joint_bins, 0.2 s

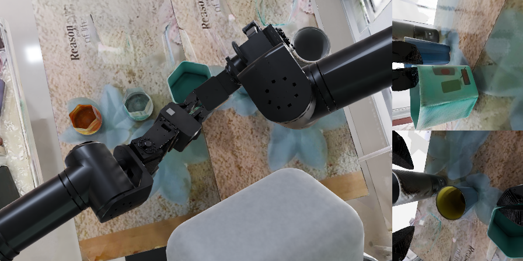R joints -99 -33 119 -129 12 79 76, 422 -187 183, 24 -32 -92, 92 37 11, 92. L joints -40 45 -75 -117 -124 -28 -19, 398 -51 99, 48 -65 -59, 81 59 1, 2. Camera 152 44 1103, 17 -4 -98, -24 -97 0

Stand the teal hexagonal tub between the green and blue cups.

128 128 128 128 128 128 128 255 130 127 126 132 125 131 130 0
